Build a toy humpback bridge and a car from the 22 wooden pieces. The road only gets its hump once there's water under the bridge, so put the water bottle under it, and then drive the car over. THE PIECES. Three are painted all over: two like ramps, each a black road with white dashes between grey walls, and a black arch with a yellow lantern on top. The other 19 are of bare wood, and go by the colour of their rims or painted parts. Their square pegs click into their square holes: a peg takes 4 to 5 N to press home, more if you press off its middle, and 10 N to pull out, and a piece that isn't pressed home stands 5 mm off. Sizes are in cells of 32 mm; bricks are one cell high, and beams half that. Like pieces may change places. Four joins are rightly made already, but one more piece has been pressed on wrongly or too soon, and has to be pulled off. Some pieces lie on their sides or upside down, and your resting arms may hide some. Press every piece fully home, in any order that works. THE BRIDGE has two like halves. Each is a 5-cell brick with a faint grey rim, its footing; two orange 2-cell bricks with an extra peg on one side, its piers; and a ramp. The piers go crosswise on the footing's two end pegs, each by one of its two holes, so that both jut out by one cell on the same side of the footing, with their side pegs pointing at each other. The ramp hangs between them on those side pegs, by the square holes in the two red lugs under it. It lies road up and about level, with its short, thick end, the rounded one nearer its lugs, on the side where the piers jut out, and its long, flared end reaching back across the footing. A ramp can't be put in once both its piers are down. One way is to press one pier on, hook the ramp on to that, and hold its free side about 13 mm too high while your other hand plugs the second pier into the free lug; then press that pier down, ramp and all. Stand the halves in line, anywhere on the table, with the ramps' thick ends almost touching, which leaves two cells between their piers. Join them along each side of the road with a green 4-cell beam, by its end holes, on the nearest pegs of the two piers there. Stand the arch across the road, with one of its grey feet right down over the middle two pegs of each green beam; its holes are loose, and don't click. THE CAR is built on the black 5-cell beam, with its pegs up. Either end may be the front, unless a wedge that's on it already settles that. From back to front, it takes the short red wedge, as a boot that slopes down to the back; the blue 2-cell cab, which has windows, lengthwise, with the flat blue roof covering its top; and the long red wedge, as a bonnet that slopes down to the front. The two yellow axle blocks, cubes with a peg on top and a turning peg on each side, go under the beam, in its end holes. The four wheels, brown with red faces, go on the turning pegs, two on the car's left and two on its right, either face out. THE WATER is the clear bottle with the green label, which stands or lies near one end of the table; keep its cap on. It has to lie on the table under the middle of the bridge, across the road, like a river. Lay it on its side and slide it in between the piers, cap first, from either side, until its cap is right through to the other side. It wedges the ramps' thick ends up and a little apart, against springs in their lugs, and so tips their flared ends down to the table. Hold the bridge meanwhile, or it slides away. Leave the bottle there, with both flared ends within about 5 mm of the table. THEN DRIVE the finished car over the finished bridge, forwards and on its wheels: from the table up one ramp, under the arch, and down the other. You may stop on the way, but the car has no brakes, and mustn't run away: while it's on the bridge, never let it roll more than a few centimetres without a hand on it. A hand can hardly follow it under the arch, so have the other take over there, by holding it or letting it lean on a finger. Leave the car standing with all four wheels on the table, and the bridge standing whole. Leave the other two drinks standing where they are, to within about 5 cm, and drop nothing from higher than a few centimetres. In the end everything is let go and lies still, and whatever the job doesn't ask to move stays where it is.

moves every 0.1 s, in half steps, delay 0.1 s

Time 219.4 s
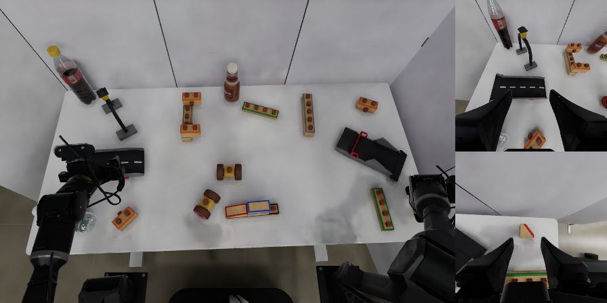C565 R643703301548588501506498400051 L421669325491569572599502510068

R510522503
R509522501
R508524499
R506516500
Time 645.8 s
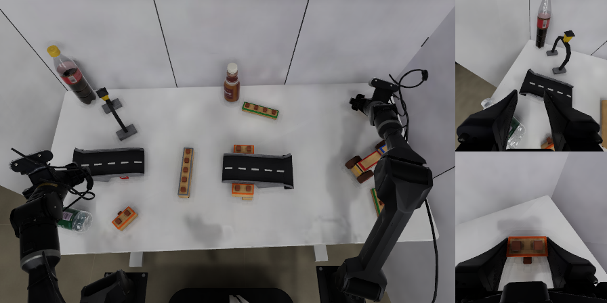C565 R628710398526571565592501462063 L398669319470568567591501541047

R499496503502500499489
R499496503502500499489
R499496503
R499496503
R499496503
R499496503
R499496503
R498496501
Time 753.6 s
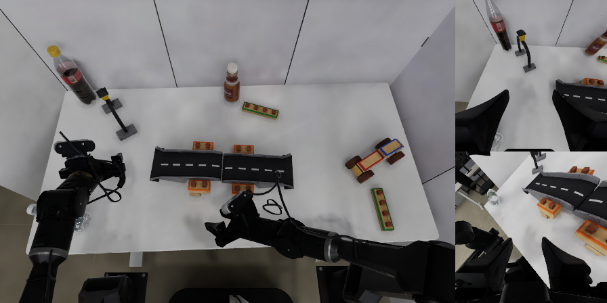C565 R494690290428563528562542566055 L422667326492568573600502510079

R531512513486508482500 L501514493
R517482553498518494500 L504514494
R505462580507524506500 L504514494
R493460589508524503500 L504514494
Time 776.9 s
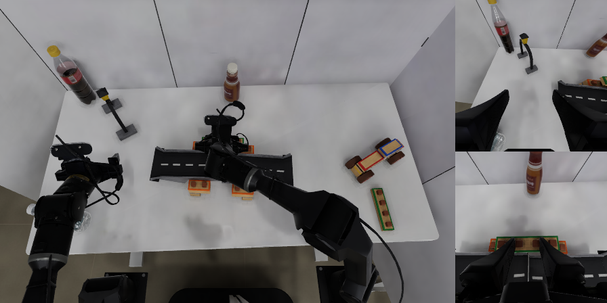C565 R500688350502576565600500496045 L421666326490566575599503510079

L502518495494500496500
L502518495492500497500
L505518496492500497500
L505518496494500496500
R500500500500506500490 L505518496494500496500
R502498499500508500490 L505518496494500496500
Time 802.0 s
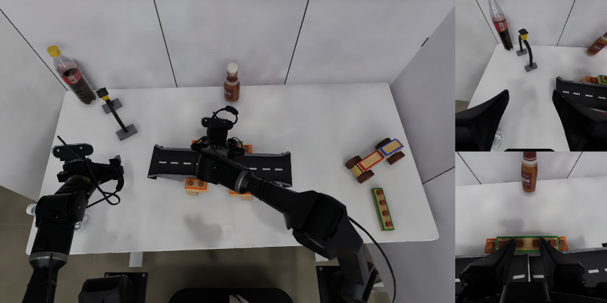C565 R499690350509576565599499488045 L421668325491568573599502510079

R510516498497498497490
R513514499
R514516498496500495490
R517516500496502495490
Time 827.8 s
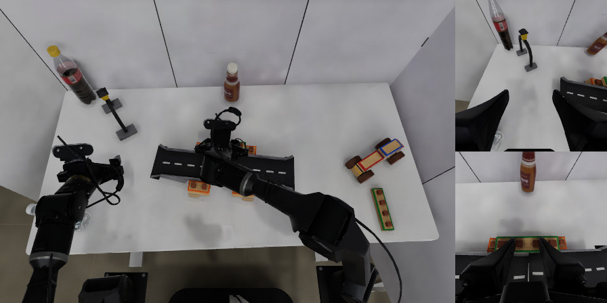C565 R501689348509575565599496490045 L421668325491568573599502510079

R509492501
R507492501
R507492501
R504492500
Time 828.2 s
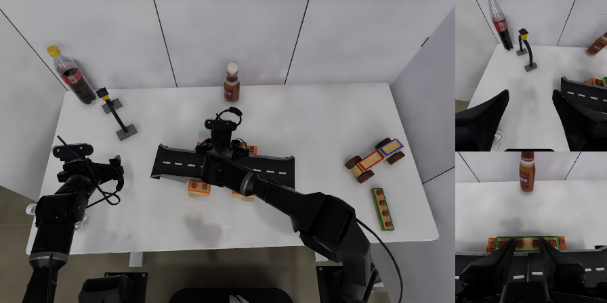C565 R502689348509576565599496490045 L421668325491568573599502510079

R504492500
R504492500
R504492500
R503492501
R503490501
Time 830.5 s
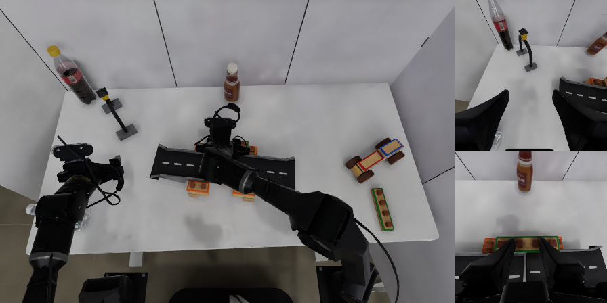C565 R503688348513577563599492489045 L421668325491568573599502510079

R489478500505498507490
R489482500505498507490
R489486500505498507490
R491488499505498507490
R491492499504498505490
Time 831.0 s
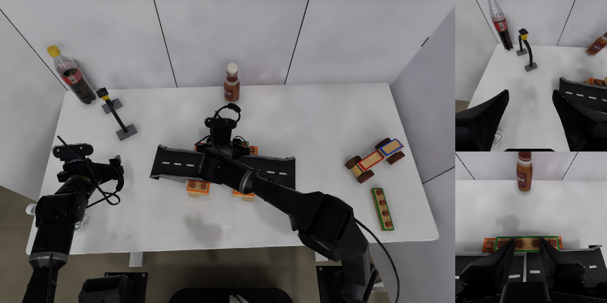C565 R503688348513577563599493489045 L421668325491568573599502510079

R491490499504498505490
R492490501
R492490501
R492488501
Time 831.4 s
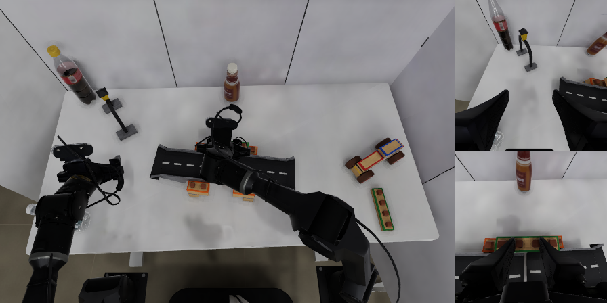C565 R503688348512577563599494488045 L421668325491568573599502510079

R492488501
R492488501
R492488501
R492488501
R492490501
R492490501
R494490500
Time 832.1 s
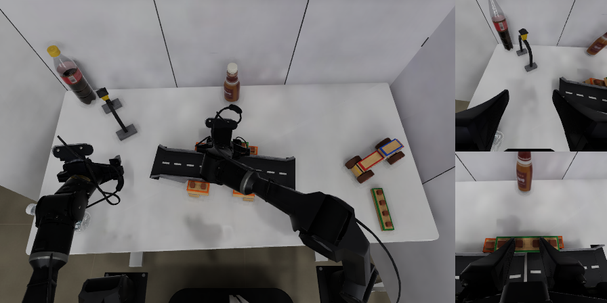C565 R503688348512576563599494489045 L421668325491568573599502510079

R494490500
R496490500
R496490502
R496490502
R496490502
R496490500
R494490500
R496490502
R496490502
R496490500
R496490500
R494490500
R491490499
R491490499
R491490499
R491490499
R491490499
R491490499
R491490499
R492490501
R494492502
R499496503
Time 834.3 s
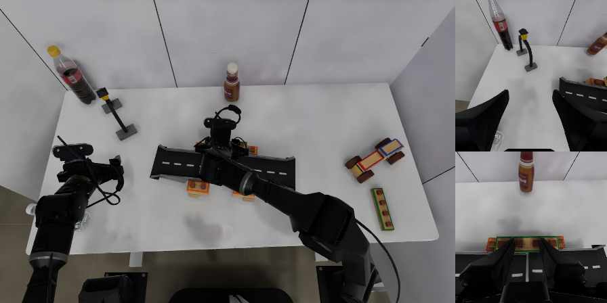C565 R502687348511576564599495489045 L421668325491568573599502510079

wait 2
R501500502
R501502502
R502504504
R502506504
R502506504
R502508504
R503508501
R501508502
R503508501
R503508501
R503508501
R503508501
R503508501
R503508501
R503508501
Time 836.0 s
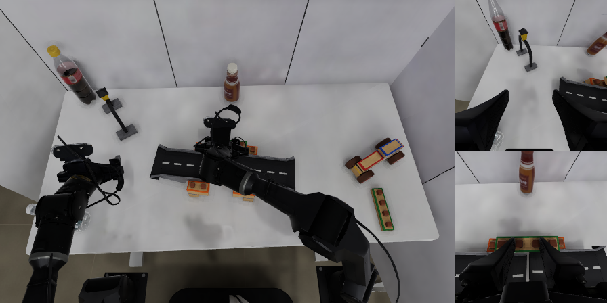C565 R502687348510576565599495489045 L421668325491568573599502510079

R503506501
R501504502
hold
hold
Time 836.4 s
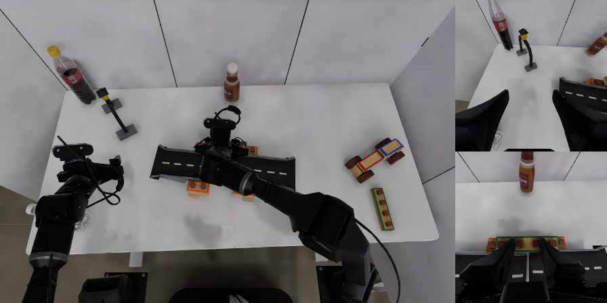C565 R502688348511576564599495490045 L421668325491568573599502510079

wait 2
R501500502
R503502501
hold
R503504501
R503504501
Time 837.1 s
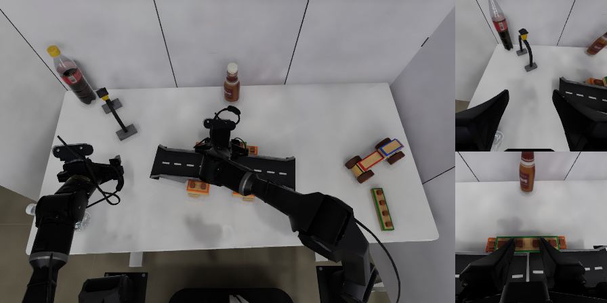C565 R502688348510576564599495490045 L421668325491568573599502510079

R503504501
R503504501
R503506501
R503506501
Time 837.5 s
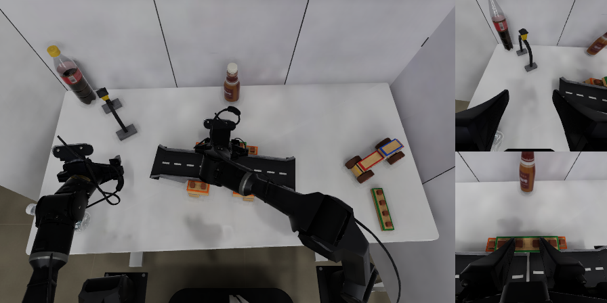C565 R502688348510576565599495490045 L421668325491568573599502510079

R503504501
R504504498
R504506498
R504506498
R504506498
R504504498
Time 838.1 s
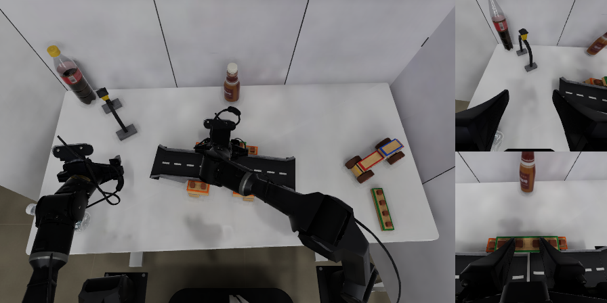C565 R502688348510575565599496490045 L421668325491568573599502510079

R504504498
R504504498
R504504498
R504504498
R504504498
R504504498
R504502498
R504498498
R506496498
R507494497
R508496499
R506496498499500498490
R504496498
R504496498
R504496498
R504496498
R504496498
R504496498
R502496499
R502496499
R502496499
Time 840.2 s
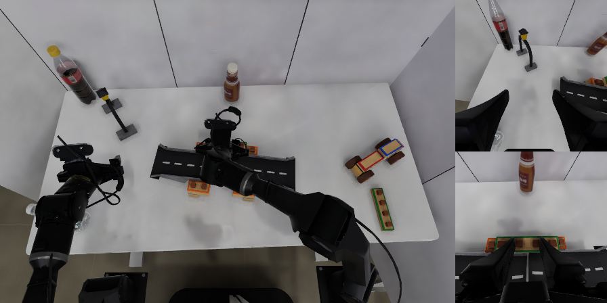C565 R502689348510576565599495490045 L421668325491568573599502510079

R502496499
R502496499
R502496499
R502496499
R502496499
hold
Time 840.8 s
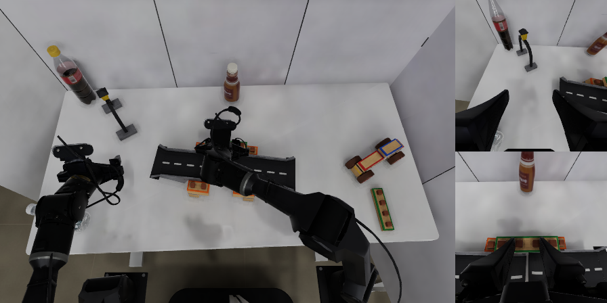C565 R502689348510576565599495490045 L421668325491568573599502510079

R502498499
R500500500
R500502500498500501490
R500504500
R500504500
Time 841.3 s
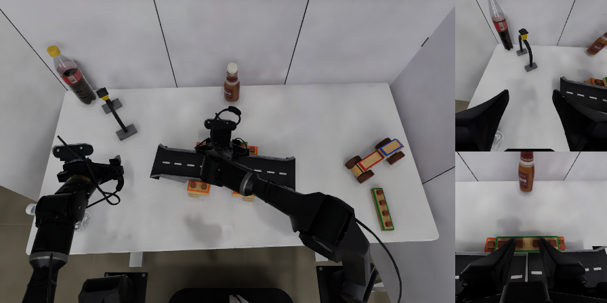C565 R503689348511576564599494490045 L421668325491568573599502510079

R499506498499502498490
R499506498
R499506498
R496506500
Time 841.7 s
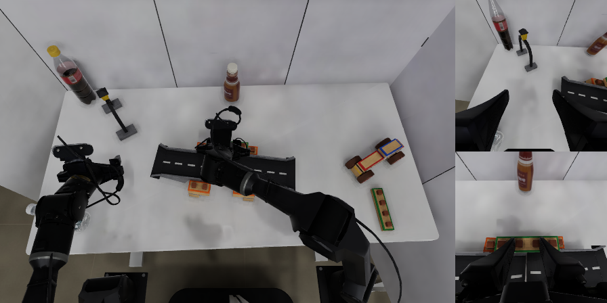C565 R503689348512576564599493490045 L421668325491568573599502510079

R496506500
R496506500
R496506500
R496506500
R496506500
R496506500
R496504500
R496504502
R496504502
R498504501
R498504501
R498504501
R498504501
R498504501
R498502501
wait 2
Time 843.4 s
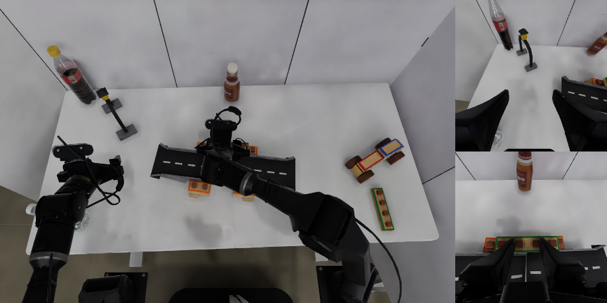C565 R503689348512576564599493489045 L421668325491568573599502510079

R496502502
R494502502500496500490
R493502503
R493502505
R493502505
R493502503
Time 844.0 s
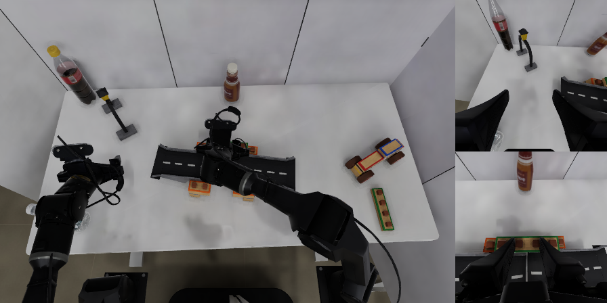C565 R503689348512576564599494489045 L421668325491568573599502510079

R494502500500494500490
R494500500
R496500502
R496502500
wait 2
R498502501
R498502501502496499490
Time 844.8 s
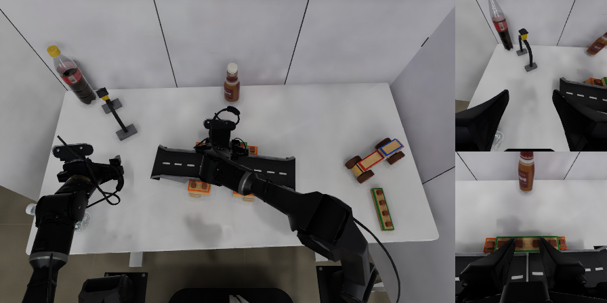C565 R502689348511576564599494490045 L421668325491568573599502510079

hold
R500504500
R500502500503496501490
R502502499
hold
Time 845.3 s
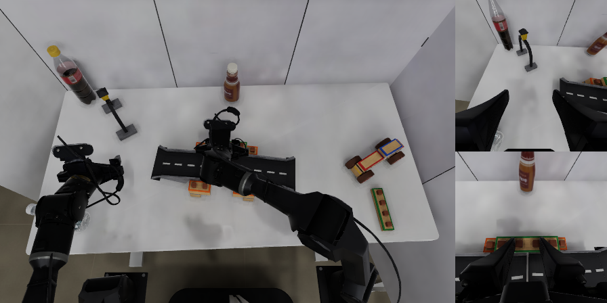C565 R502690348511575565599494490045 L421668325491568573599502510079

hold
R502502499
R502504499502496499490
hold
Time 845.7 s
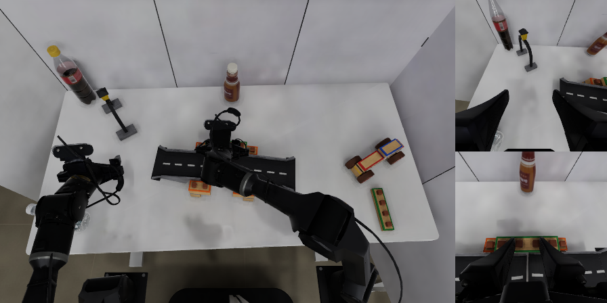C565 R502690348510575566599494491045 L421668325491568573599502510079

hold
R501504497
R501504497
hold
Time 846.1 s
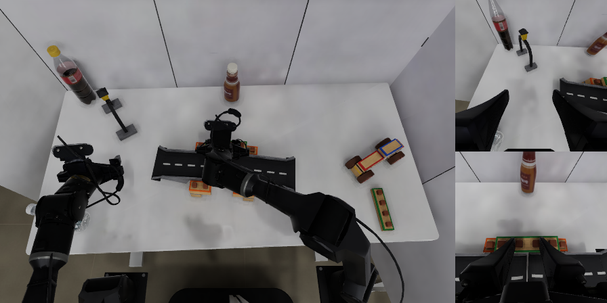C565 R502690349509574566600495492045 L421668325491568573599502510079

R501504497
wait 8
R502504499
R502504499499500503490
R502506499
R502506499
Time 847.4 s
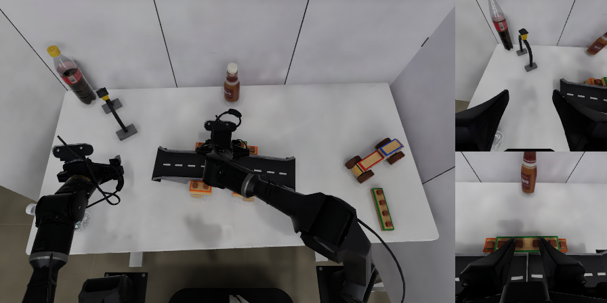C565 R502690349508574567600495493045 L421668325491568573599502510079

R502506499
R502508499
R502508499
R502508499
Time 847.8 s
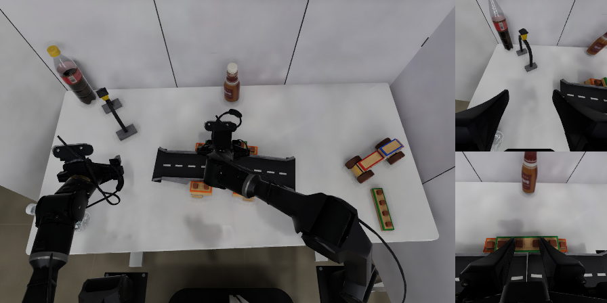C565 R502690348508574567600495494045 L421668325491568573599502510079

R500506500
R500506500
R500506500
R500506500
R500506500
R500506500
R500506500
R500506500
R500506500
R500504500
R500504500
hold
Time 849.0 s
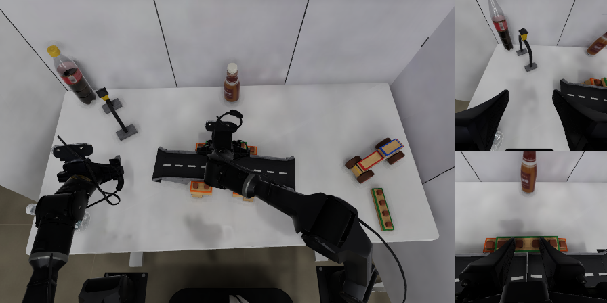C565 R502690348508574567600496493045 L421668325491568573599502510079

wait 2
R502508499498500501490
R503514497496500502490
R505518496
R507520495495502498490
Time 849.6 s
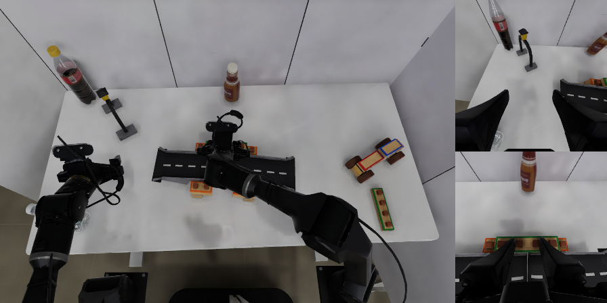C565 R502691348508574566600496493045 L421668325491568573599502510079

R507522495494502496490
R507524495494502496490
R504522494494500496490
R504522494494500496490
R504522494
R504522494
R509540490491502493490
R514558486487502490490
R518574480484504487490
R521588476481504484490
R519586477481504484490
R519582477483504485490
R510540487491502493490
R501500497499498498490
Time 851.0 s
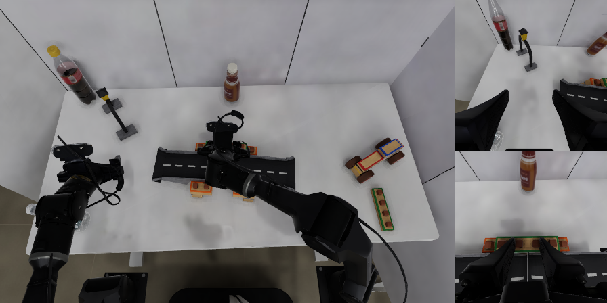C565 R502691348507575566600497492045 L421668325491568573599502510079

R501510497
R503514497
R503506497498498496490
R500498500501498497490
R500498500502498499490
R500498500
R500496500
R502492499
R502492499
R502494499
R502494499
R503492501
R503494501
R502492499
R502492499
R503494501
R503492501
R502492499
R502492499
R503492501
R503492501
R502496499500500500514
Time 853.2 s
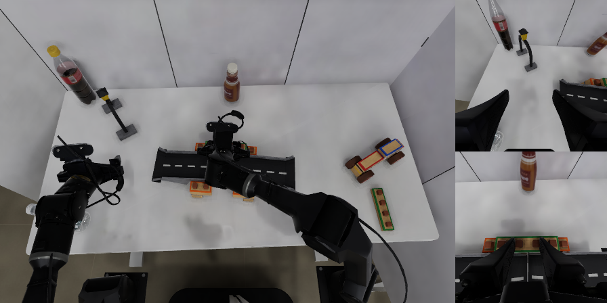C565 R502691348507575566600498492045 L421668325491568573599502510079

R502498499500500500510
R500496500500500500506
R503494501
R503494501
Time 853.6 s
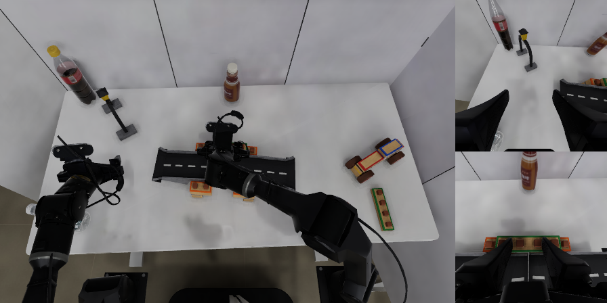C565 R502692348507575566600498493055 L421668325491568573599502510079

R503492501
R503492501
R503492501
R503492501
R503492501
R503492501
R503494501
R503494501
R503494501
R503494501
R502472488
R500450478
R514444481491494504500
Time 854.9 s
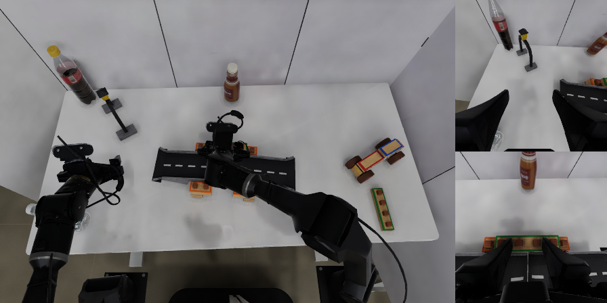C565 R503692347508576565600496491055 L421668325491568573599502510079

R526442489482486509500
R532438500478478515500
R538440508480478519500
R525450507485480517500
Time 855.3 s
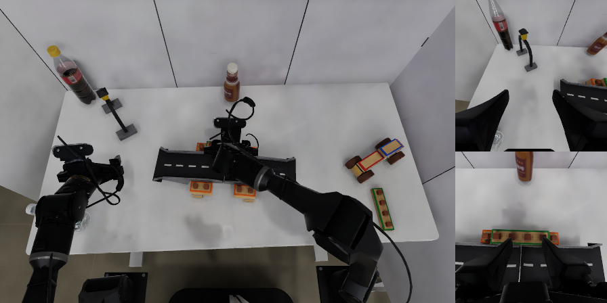C565 R508688344504585553600498496055 L421668325491568573599502510079

R516464507487480516460
R510472509489480515460
R508472510491482515460
R503468512499486513479
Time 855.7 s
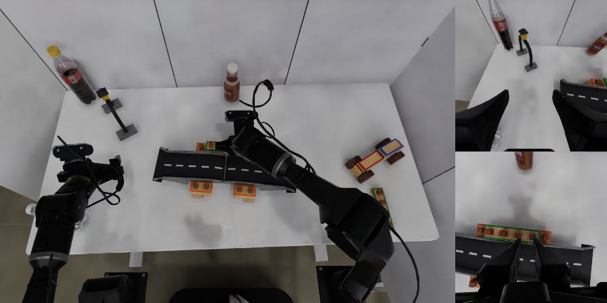C565 R513687344495592539600504503013 L421668325491568573599502510079

R501466513499486513500
R501468513498486516500
R502468514498486516500
R502468514500486515500
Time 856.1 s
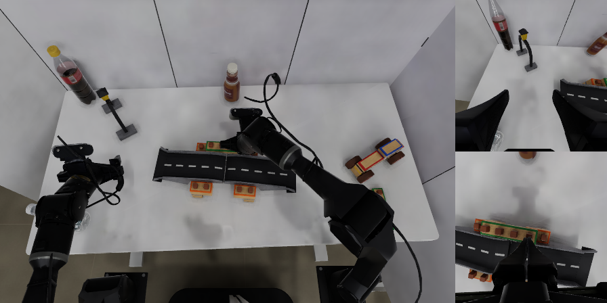C565 R514689344488595530599509508000 L421668325491568573599502510079

R500468515500486515500
R500468515505490511500
R497468514507494508500
R495468513510496504500
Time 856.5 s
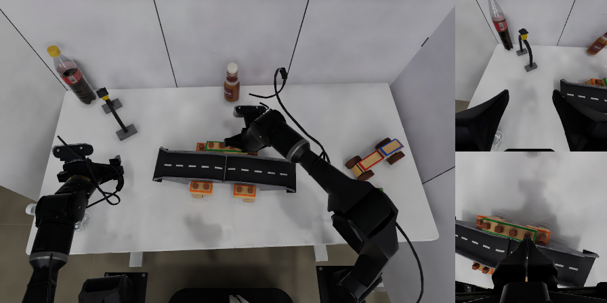C565 R515689344482595524598516512000 L421668325491568573599502510079

R495468515512498504500
R495468515512498504500
R493468516512498504500
R493470516512498504500
R493470516513498505500
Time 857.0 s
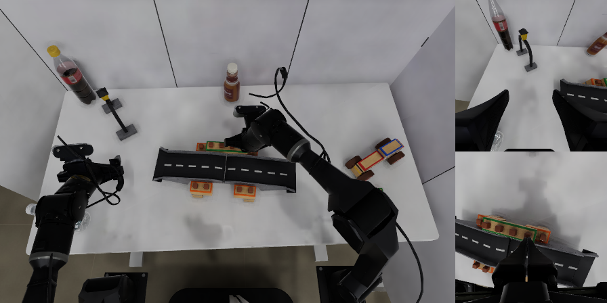C565 R515688344482595523598516513000 L421668325491568573599502510079

R493470516513498505500
R493470516512498504500
R495470515512498504500
R493470516512498504500
R493470516512498504500
R493470516512498504500
R495472515512498504500
R495472513512498504500
R495474513510498504500
R495474513510498504500
R495474513510498504500
R495476513510498504500
R496476512510498504500
R496476512510498504500
R496476512510498504500
R496476512510498504500
R496476512510498504500
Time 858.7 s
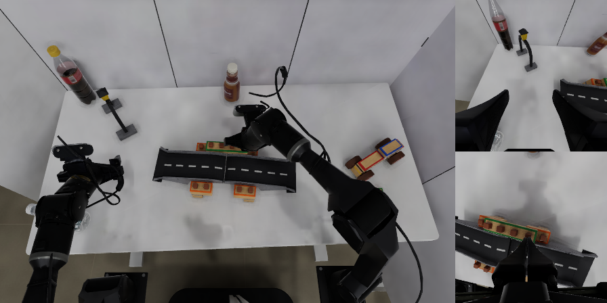C565 R515688344481595524598516513000 L421668325491568573599502510079

R496478510510500503500
R497478510508500503500
R497478510508500503500
R497480510508500503500
R497480510508500503500
R497480510508500503500
R497480510508500503500
R497480510508500503500
R497482508508500503500
R499486507505500502500
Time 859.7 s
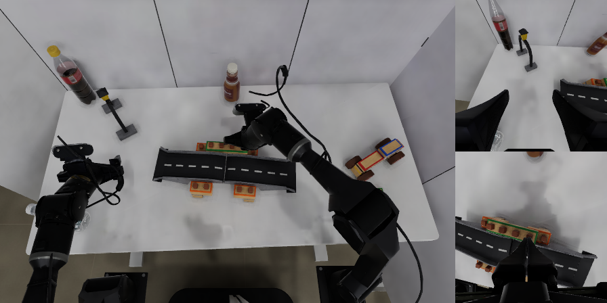C565 R514686345480595526598517514000 L421668325491568573599502510079

R500492504
R501496502
hold
hold
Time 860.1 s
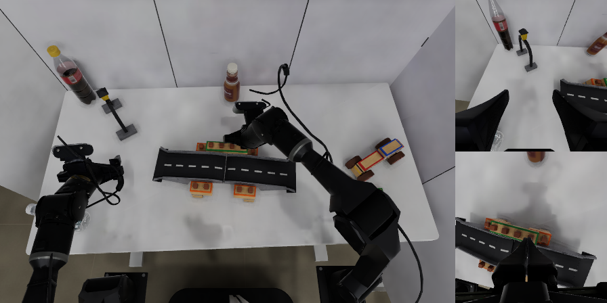C565 R514685345479594527597518514000 L421668325491568573599502510079

R503506501
R503512501504500498500
R503518501
R504524498
R506526498
R505526496
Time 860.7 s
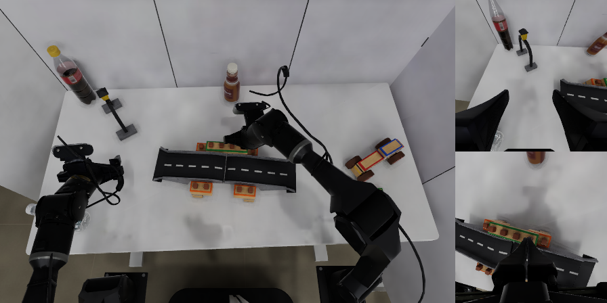C565 R514687346479593529597518515000 L421668325491568573599502510079

R506530493
R508536493496500495500
R509534490493500494500
R513536488491500493500
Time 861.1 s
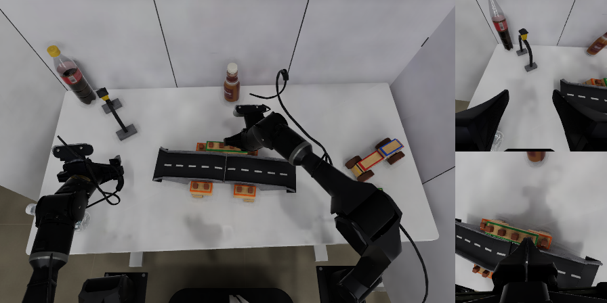C565 R514689346478593530597518515000 L421668325491568573599502510079

R512540487491500493500
R512542487490500491500
R512540487490500491500
R512540487490500491500
